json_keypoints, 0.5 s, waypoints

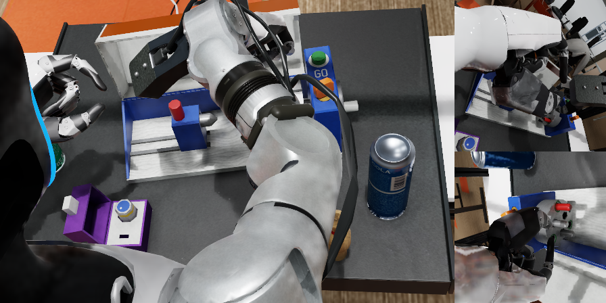R 415 -89 108, -13 -26 -96, 98 14 -17, 20, tips 11 86 182, 0 122 181, -11 83 117, -28 85 117, -46 87 119. L 305 78 230, 10 -98 -18, -92 -2 -39, 16, tips 6 -87 181, -4 -121 178, -16 -83 118, -33 -83 117, -51 -87 118. Camera -117 -199 740, 55 19 -81, 11 -98 -16
{"right": {"points": [430.4, -58.3, 223.1, 395.0, -92.0, 111.7, 434.2, -86.6, 104.8], "thumb": [10.5, 86.4, 181.9], "index": [-0.2, 122.0, 181.5], "middle": [-10.7, 82.5, 116.6], "ring": [-28.0, 84.6, 116.9], "little": [-46.0, 87.2, 119.1]}, "left": {"points": [293.0, 195.2, 251.5, 288.6, 77.4, 223.1, 321.5, 78.2, 236.9], "thumb": [6.0, -87.5, 181.2], "index": [-4.1, -120.6, 178.5], "middle": [-15.6, -83.4, 117.7], "ring": [-33.0, -83.3, 116.9], "little": [-50.8, -87.1, 117.9]}}

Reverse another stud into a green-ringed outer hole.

{"right": {"points": [431.0, -54.1, 210.6, 397.6, -89.8, 99.4, 434.9, -84.1, 92.9], "thumb": [10.5, 87.4, 181.5], "index": [-0.2, 121.0, 181.2], "middle": [-10.7, 82.6, 116.5]}, "left": {"points": [293.3, 228.6, 264.1, 287.1, 108.8, 243.3, 324.4, 111.0, 259.7], "thumb": [6.1, -88.6, 180.8], "index": [-4.1, -119.4, 178.0], "ring": [-33.0, -83.3, 116.8]}}
